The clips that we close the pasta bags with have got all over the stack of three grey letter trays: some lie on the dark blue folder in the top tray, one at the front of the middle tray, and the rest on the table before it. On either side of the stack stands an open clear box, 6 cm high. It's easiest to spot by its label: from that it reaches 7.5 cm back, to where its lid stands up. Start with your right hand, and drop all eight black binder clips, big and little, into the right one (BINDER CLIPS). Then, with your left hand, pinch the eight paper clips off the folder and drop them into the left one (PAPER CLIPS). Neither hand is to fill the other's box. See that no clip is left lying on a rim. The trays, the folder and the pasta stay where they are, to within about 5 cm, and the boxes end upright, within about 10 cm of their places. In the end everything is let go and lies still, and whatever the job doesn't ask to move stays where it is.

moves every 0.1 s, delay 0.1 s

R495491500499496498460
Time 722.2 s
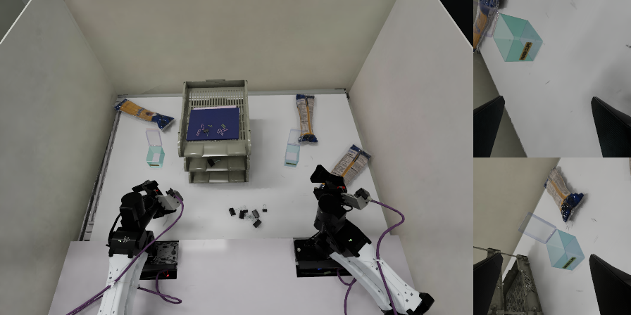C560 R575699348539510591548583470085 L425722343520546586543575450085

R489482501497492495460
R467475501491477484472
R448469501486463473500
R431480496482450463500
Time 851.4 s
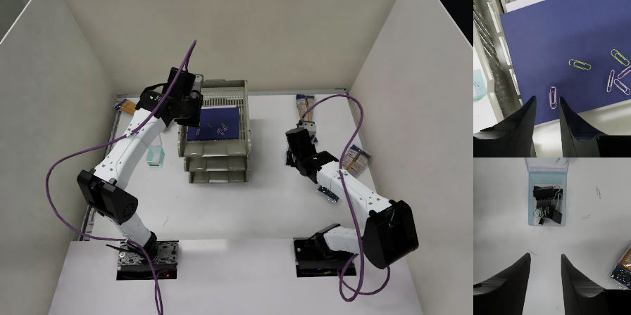C560 R554708370512568572599499485029 L465676386516578561597498477022

L505513495497503502500
L505512495498503501500
L505511496498503501500
L505510496498502501500
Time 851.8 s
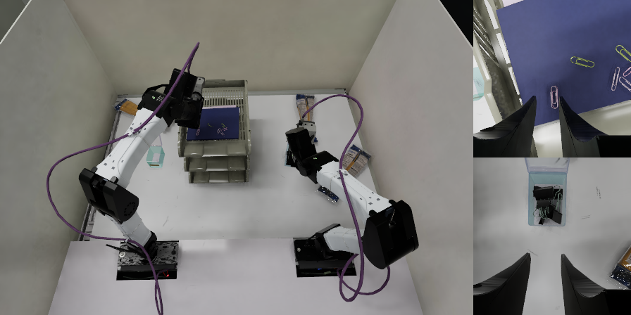C560 R554708370512568572599499485029 L465678385516580558597499475022

L506506497
L506506497
L505506498
L503505499
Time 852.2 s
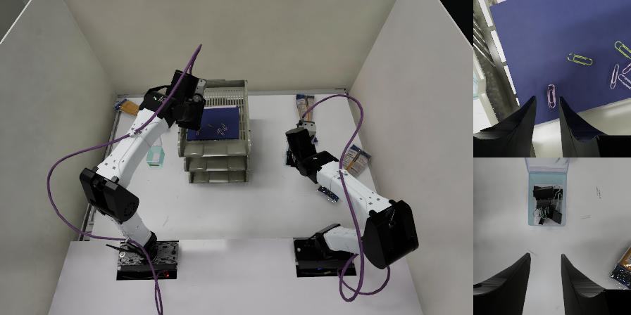C560 R554708370512568572599499485029 L466679384516580557597499474022

L501502501
L501500502
L501499502
L501499502
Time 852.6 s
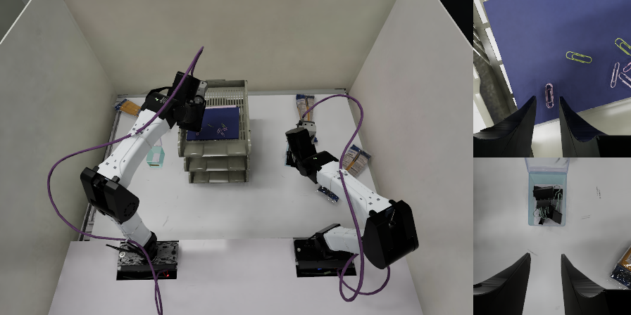C560 R554708370512568572599499485029 L466680384516581557596500473022

hold
hold
hold
hold
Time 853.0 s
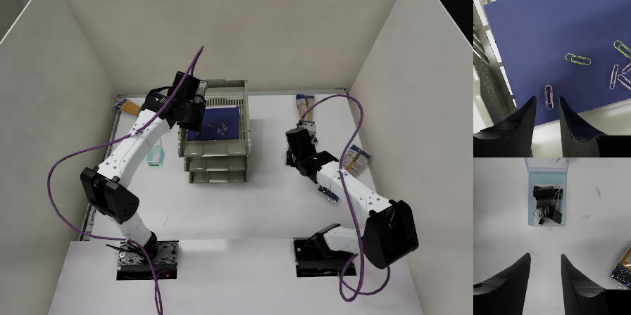C560 R554708370512568572599499485029 L466680384516580557596499474022

L500501500499495500500
L500502501497489501500
L500506501496490501500
L498509501496491502500
L495508499496494503500
L493505498497495503500
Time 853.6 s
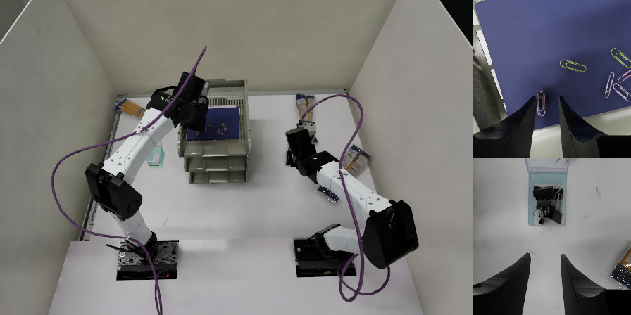C560 R554708370512568572599499485029 L468682385514582556598498479022

L494505498497496503500
L494505498498497503500
L494505498498497502500
L494505498499497502500
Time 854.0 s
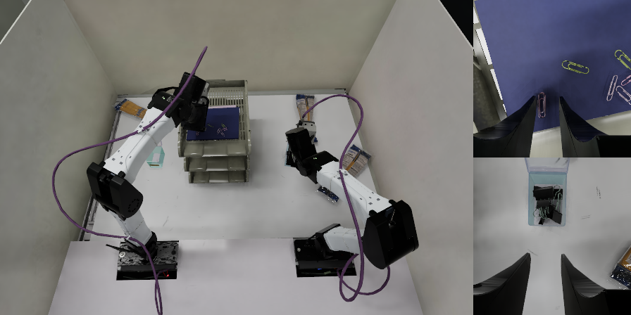C560 R554708370512568572599499485029 L468683385513582555598498480022

L494506498499497502500
L495506498499497502500
L495503499500497502500
L495503498499498502500
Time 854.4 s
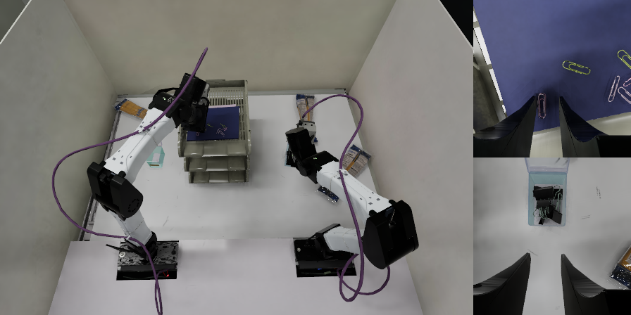C560 R554708370512568572599499485029 L468684385512583555598499480022

L494503498499498502495
L494503497499498502495
L494503497499498502492
L494503497499498502492
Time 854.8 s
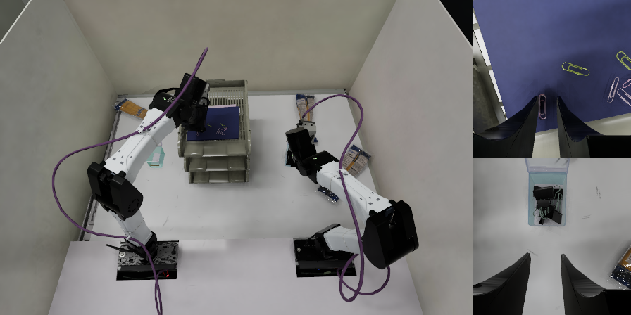C560 R554708370512568572599499485029 L468684385513582555598498480016

L494503497498498502493
L493503497498498503495
L493503497498498503495
L494503497498499503495
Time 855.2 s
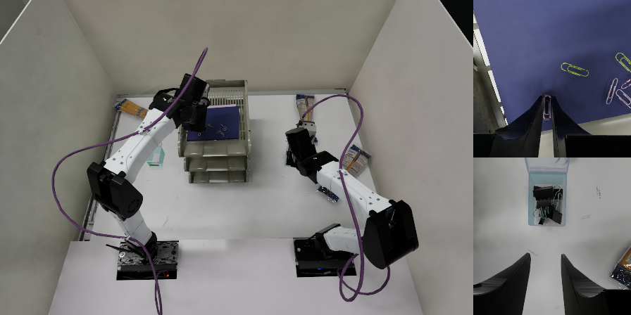C560 R554708370512568572599499485029 L468684385512582556598498481007

L495503496498499502495
L497503496498500502495
L498503496498500501495
L498497496498500501506
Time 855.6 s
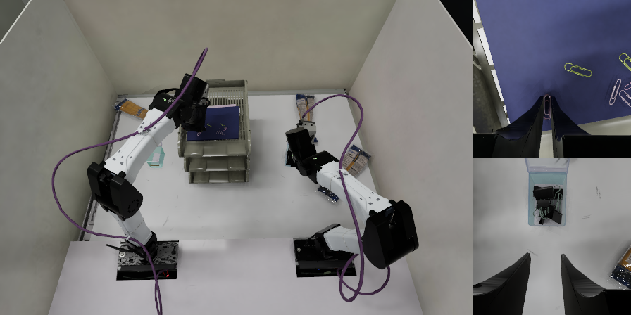C560 R554708370512568572599499485029 L468684385511582556598499482006

L498491497
L499490497
L502492500
L506492506502501497500
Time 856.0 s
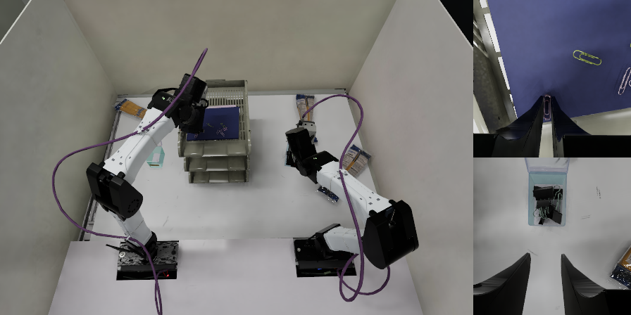C560 R554708370512568572599499485029 L465684382507585553598502483007

L509491509503501496500
L509491510504502496500
L510491510504502496500
L510492510504502496500
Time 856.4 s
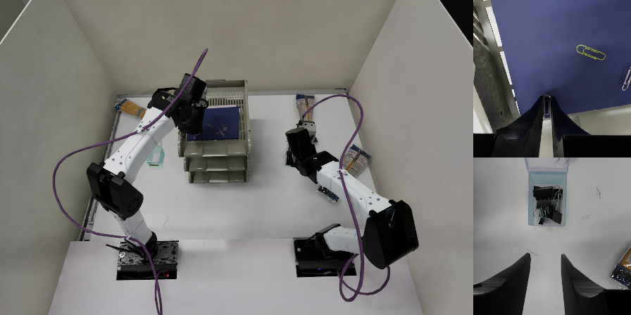C560 R554708370512568572599499485029 L465684382506586551598503483007

L509492509504501496500
L508494507504501496500
L506495506503501496500
L505496504503501497500
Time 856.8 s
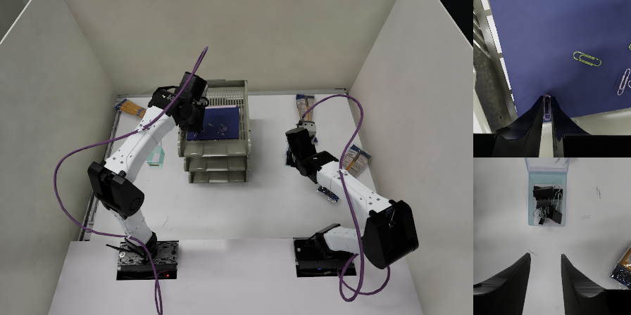C560 R554708370512568572599499485029 L466683383507584553599502483007

L503497502
L502498501
hold
L499499498
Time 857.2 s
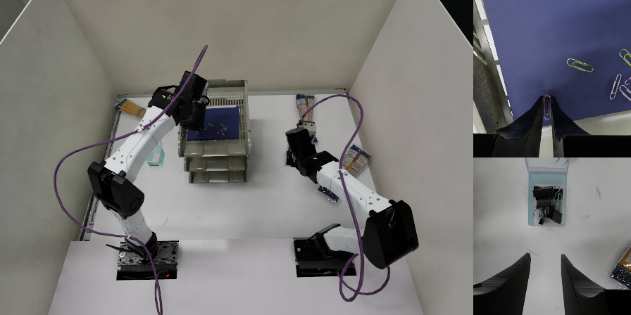C560 R554708370512568572599499485029 L467682385510583555598500482007

L498500498
L498500498
L498500498
L499500498
L499500498
L499500498
L499500498
L499499498
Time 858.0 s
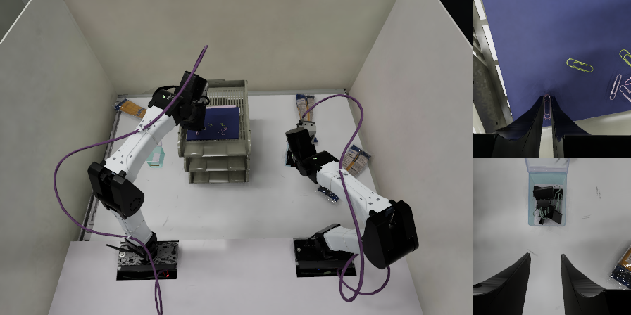C560 R554708370512568572599499485029 L467682385509583554598500482007

L499498499
L499498500
hold
hold
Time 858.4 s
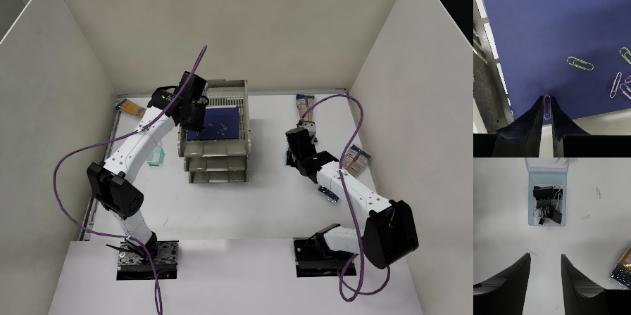C560 R554708370512568572599499485029 L467682384510583555598500482007

hold
L500496500
L500492500502500499500
L500484500504500498500
L500476500506500497500
L497468501508499495500
L495463503509498494500
L476456504512492490500
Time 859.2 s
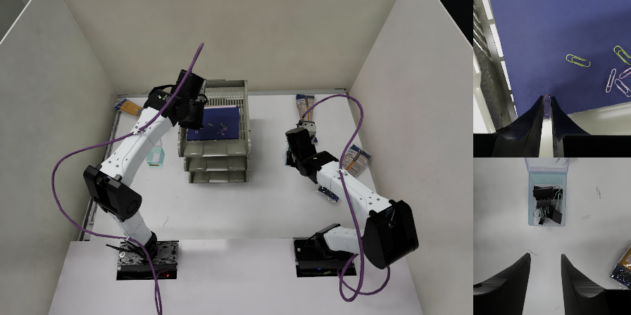C560 R554708370512568572599499485029 L466676384512580559598498482007

L459451505513486487500
L436468510511478487500
L427490514507474488500
L433529517498475492500
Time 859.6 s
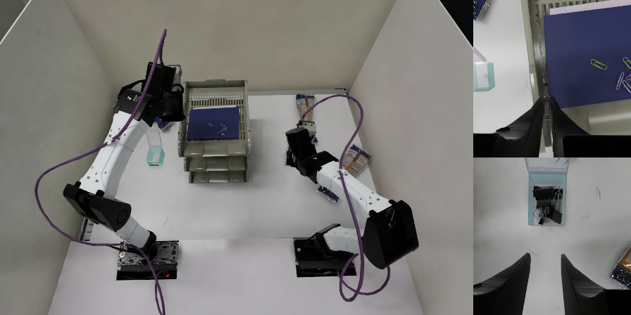C560 R554708370512568572599499485029 L451664385509571570599491496007

L443555521491478495500
L454572520487481497500
L458577518486483498500
L460581514485484498500
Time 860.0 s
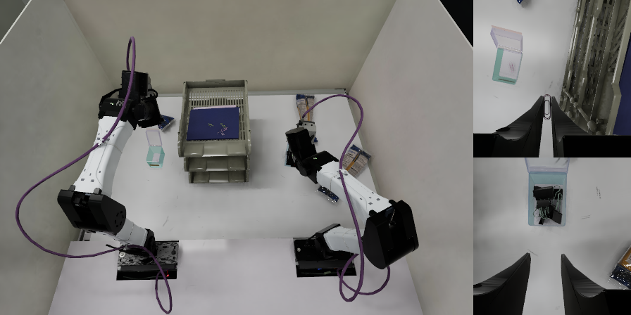C560 R554708370512568572599499485029 L431678387495577564597489521007

L461583509484485499500
L465579504484487499500
L469576500484488500500
L477564499487491500500
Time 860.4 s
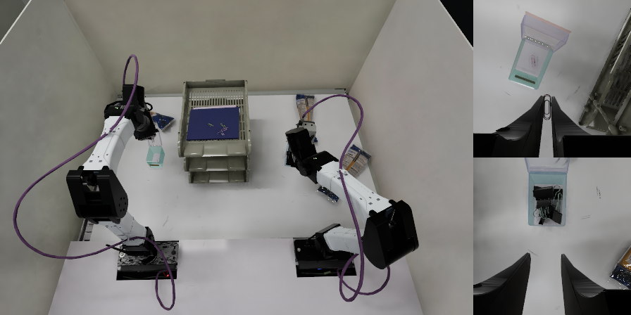C560 R554708370512568572599499485029 L418702388487587548593495536007

L483553499489492500500
L488539501492494500500
L491530502494495500500
L493524501495496500500
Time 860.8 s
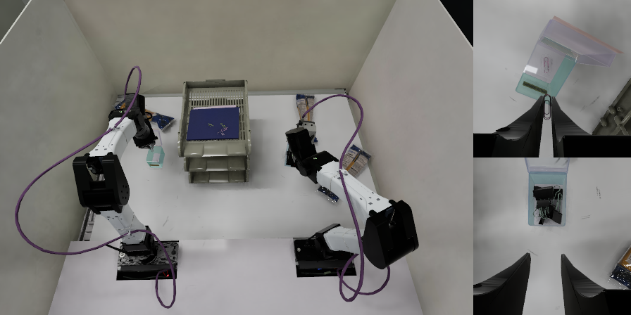C560 R554708370512568572599499485029 L414716387485591538591498541007

L494521500495496500500
L495518499496497500500
L496516498496497500500
L496514498496497500500
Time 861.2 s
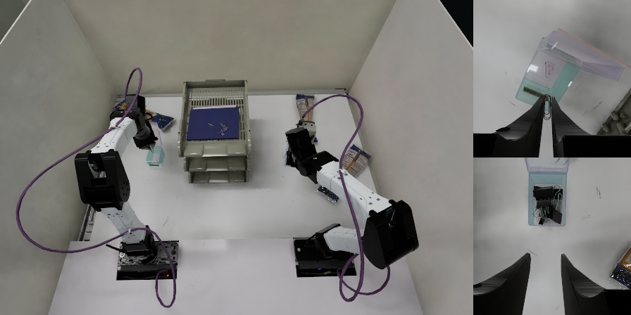C560 R554708370512568572599499485029 L413718388485592537591498541007

L497514498496497500500
L497514498496497500500
L496514497496497500500
L497512498497497500500
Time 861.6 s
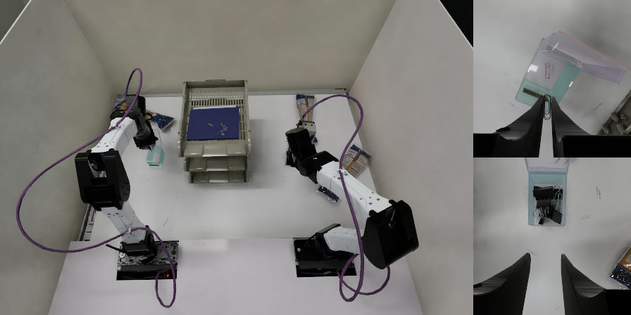C560 R554708370512568572599499485029 L413720388485592535591499542007

L497507498498498501500
L498502499
hold
hold
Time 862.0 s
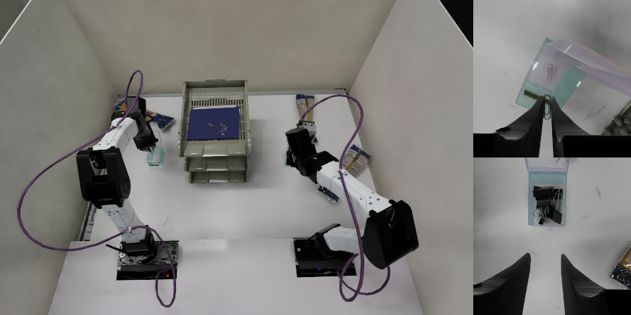C560 R554708370512568572599499485029 L413722387484593533590500544007

hold
hold
hold
hold
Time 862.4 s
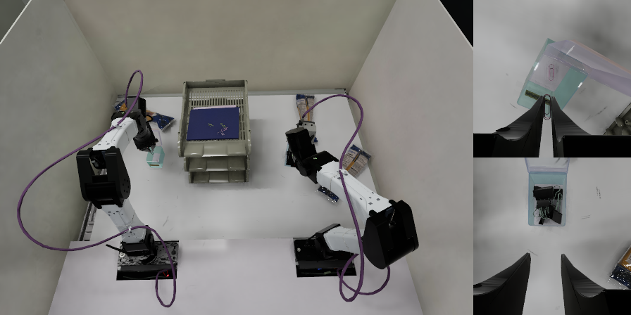C560 R554708370512568572599499485029 L412722387484593533590500544007

L501500500500500500514
L501500500500500500511
L501500500500500500508
hold
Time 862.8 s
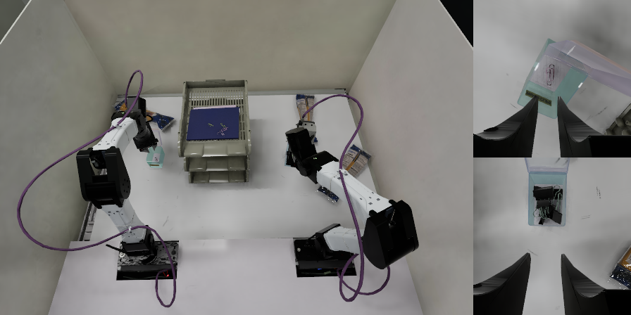C560 R554708370512568572599499485029 L412722387483593533590500544018

hold
hold
L501491496502501500500
L501481492503502500500
L508457489509506500508
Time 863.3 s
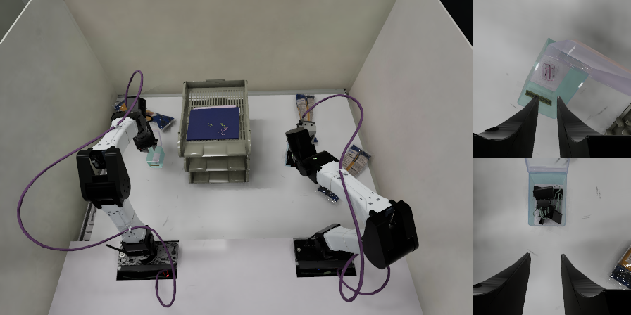C560 R554708370512568572599499485029 L412722386483593532590501544017

L514431489515511500508
L525411493519518500506
L536405498519524500500
L547410504517529501500
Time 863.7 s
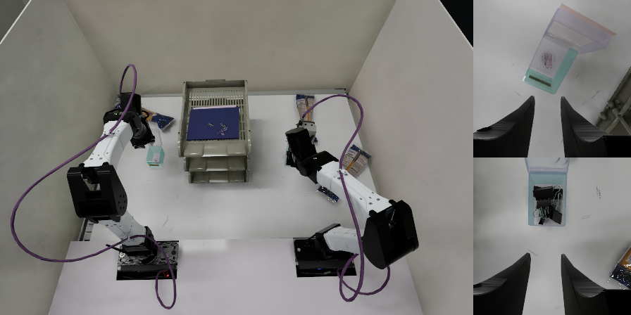C560 R554708370512568572599499485029 L415705385484587546592497538025

L553415508515531501500
L560422506513534501500
L564424504513536501500
L572435502511540502500
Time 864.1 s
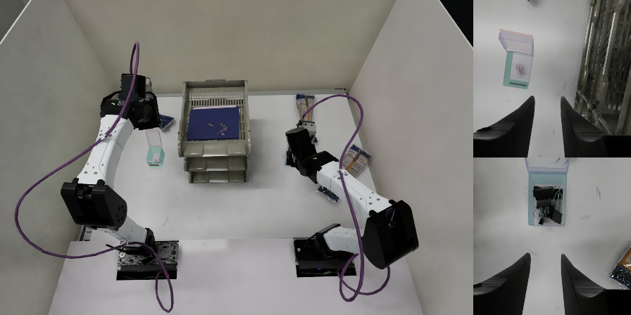C560 R554708370512568572599499485029 L431679389498577564599494510025

L579448501509543504500
L587471498504546505500
L591487495501547507500
L590506491498547508500
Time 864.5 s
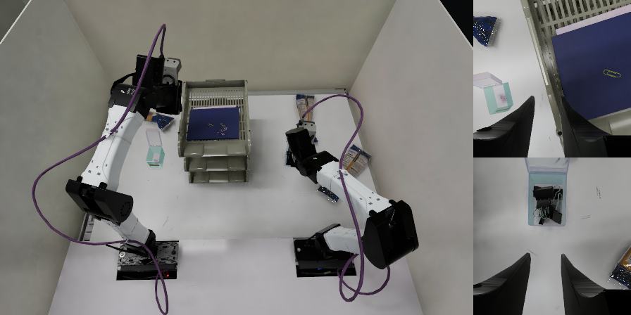C560 R554708370512568572599499485029 L458663392525570567594499466025

L588518487496546508500
L575528485494540507500
L563532484494535506500
L542526486495526504500
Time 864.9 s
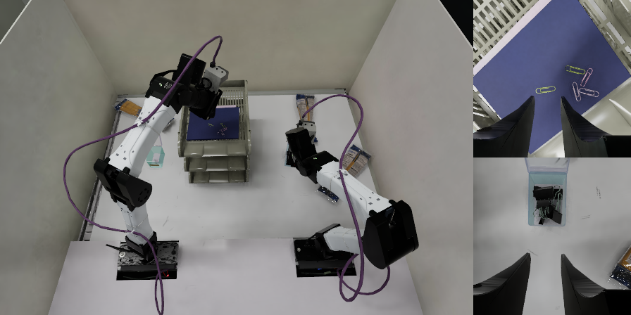C560 R554708370512568572599499485029 L481671390540576551576503435025

L527517488496519503500
L513508490498512500500
L506505490498509499500
L505501491499507498500
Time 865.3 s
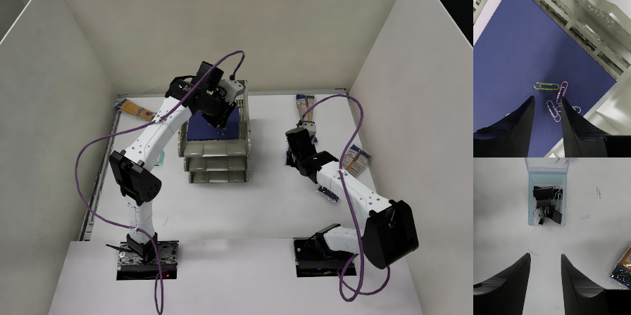C560 R554708370512568572599499485029 L488681387542582540566503425025

L505496492500506497500
L506490495502506496500
L506488495502505496500
L506488495502505496500
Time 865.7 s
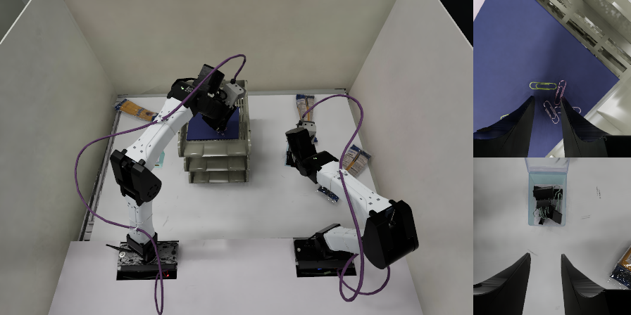C560 R554708370512568572599499485029 L487683387541583538565503424025

L506488495502505496500
L506488496502505496500
L505489497502503496500
L503490498502502497500
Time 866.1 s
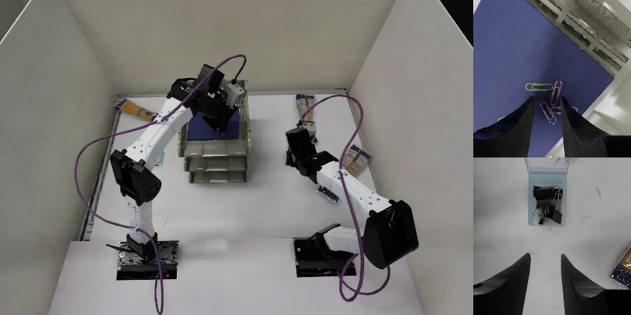C560 R554708370512568572599499485029 L489682386544582536562501421025

L502491499502501498500
L501495500
hold
hold
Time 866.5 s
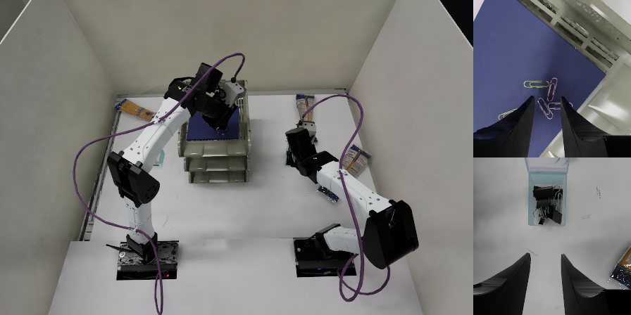C560 R554708370512568572599499485029 L489680385546581537561501421025

hold
L504502501499503501500
L506503501498507502500
L506507501497506502500
L503519499494505504500
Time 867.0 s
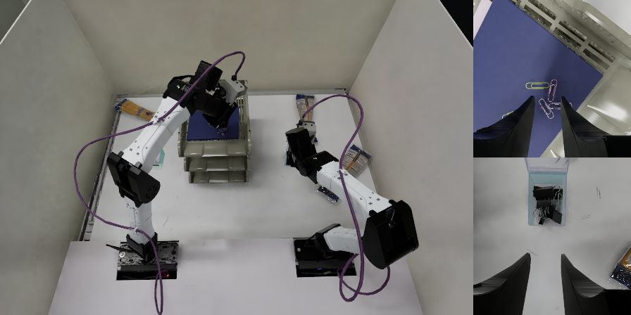C560 R554708370512568572599499485029 L490677386548579538559503419025

L500529496491502506500
L499529496491501506500
L499526496492501505500
L498523496493500504500
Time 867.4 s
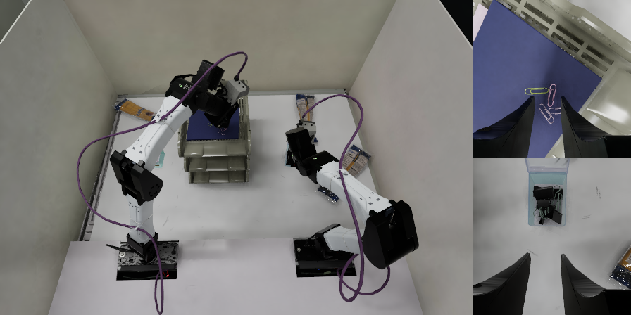C560 R554708370512568572599499485029 L491678386548580536557503418025

L498523497494500504500
L498524496494500504500
L498522497494500503500
L499519499496500503500
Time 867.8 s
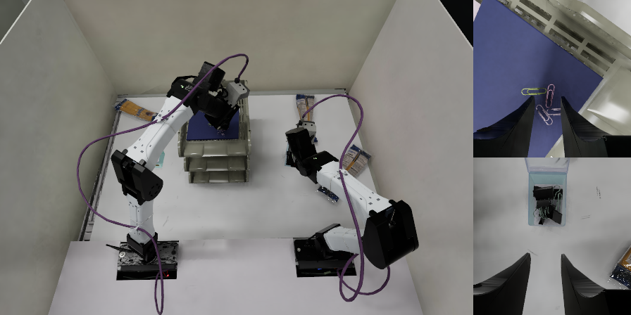C560 R554708370512568572599499485029 L491681385547582533556501417025

L500515500497500502500
L500514500497500502500
L499514499497500502495
L499513499497500502495
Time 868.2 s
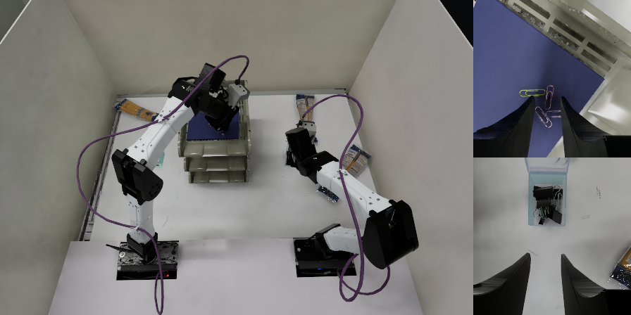C560 R554708370512568572599499485029 L491682385547582533556501417024

L499513499497500502492
L499509499497500501492
L500507500498500501492
L500506500498500501493
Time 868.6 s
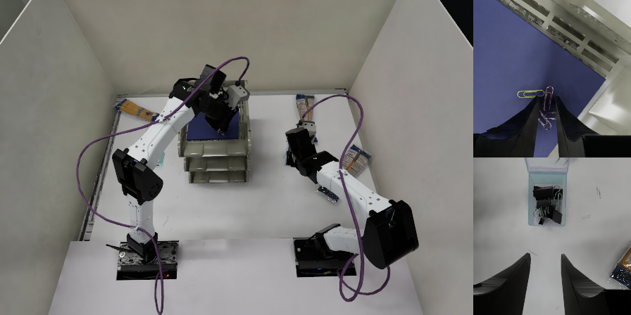C560 R554708370512568572599499485029 L491683385546582532556501417014

L500506500498500501495
L500506500498500501495
L500506500498500501495
L500506500498500501495
